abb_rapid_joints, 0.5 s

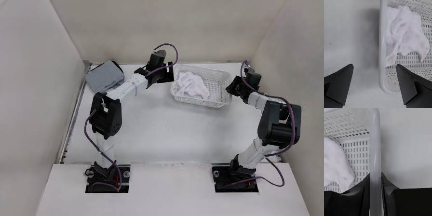R joints -12 101 59 7 -13 15, 464 -353 85, 81 5 -58, -18 -93 -33, 14. L joints -30 117 99 -20 -2 -27, 484 19 157, 70 -35 -62, -17 -93 34, 75. Camera -113 43 857, 50 0 -87, 0 -100 0
T_ROB_R: MoveAbsJ [-12.0,101.3,58.6,6.7,-12.7,15.1], vmax, fine, tool0;
T_ROB_R: g_MoveTo 14.4;
T_ROB_L: MoveAbsJ [-30.0,116.5,98.6,-20.3,-2.4,-27.1], vmax, fine, tool0;
T_ROB_L: g_MoveTo 75.0;

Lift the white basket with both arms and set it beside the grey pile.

T_ROB_R: MoveAbsJ [-12.0,101.5,58.5,4.7,-12.5,15.6], vmax, fine, tool0;
T_ROB_R: g_MoveTo 0.0;
T_ROB_L: MoveAbsJ [-30.1,117.2,98.8,-19.9,-2.4,-27.0], vmax, fine, tool0;
T_ROB_L: g_MoveTo 74.0;
